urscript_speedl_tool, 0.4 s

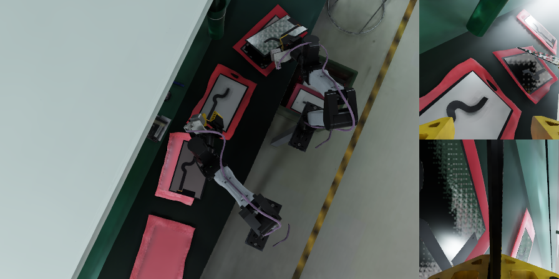R 301 1381 562, -48 51 72, -23 -86 45, 3. L -2 1302 229, 13 30 95, 81 -58 7, 49. Camera 1486, 0 99 10, 100 0 0

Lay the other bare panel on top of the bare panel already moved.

speedl(in_tool([0.003, -0.073, 0.040, -0.01, 0.01, 0.00]), a=5) # right
rq_move(255) # right
speedl(in_tool([-0.037, -0.114, 0.237, -0.26, -0.75, 0.99]), a=5) # left
rq_move(119) # left
